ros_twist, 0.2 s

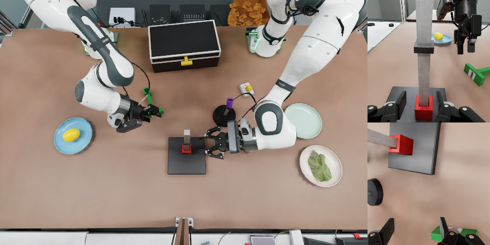R 516 -131 139, -3 56 -83, 12 -82 -56, 72. L 652 85 169, 0 -91 -42, -100 0 2, 50. Camera 820 19 943, -33 -1 -94, 0 100 -1

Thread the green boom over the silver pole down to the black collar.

right_twist: {linear: {x: -0.093, y: -0.037, z: -0.057}, angular: {x: -0.53, y: -0.06, z: 0.19}}
right_gripper: {position: 0.067}
left_twist: {linear: {x: 0.001, y: 0.002, z: 0.000}, angular: {x: 0.00, y: 0.00, z: 0.00}}
left_gripper: {position: 0.050}
